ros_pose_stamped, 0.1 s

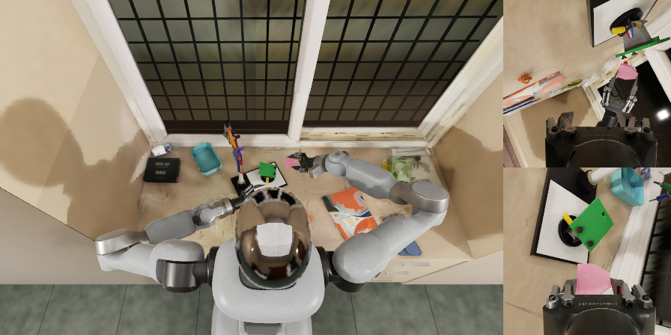R 575 -140 121, 47 55 -69, 59 38 71, 54. L 391 -21 159, 43 -89 -17, 84 32 44, 70. Camera -151 26 1309, 50 2 -86, 0 -100 -2
right_pose: {position: {x: 0.5753, y: -0.1398, z: 0.1206}, orientation: {x: 0.403, y: 0.825, z: 0.383, w: 0.099}}
right_gripper: {position: 0.0538}
left_pose: {position: {x: 0.3915, y: -0.0215, z: 0.1592}, orientation: {x: 0.544, y: 0.540, z: -0.207, w: 0.608}}
left_gripper: {position: 0.0704}

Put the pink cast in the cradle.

right_pose: {position: {x: 0.5649, y: -0.1417, z: 0.1223}, orientation: {x: 0.332, y: 0.855, z: 0.379, w: 0.125}}
right_gripper: {position: 0.0122}
left_pose: {position: {x: 0.3871, y: -0.0277, z: 0.1692}, orientation: {x: 0.600, y: 0.491, z: -0.163, w: 0.610}}
left_gripper: {position: 0.0708}
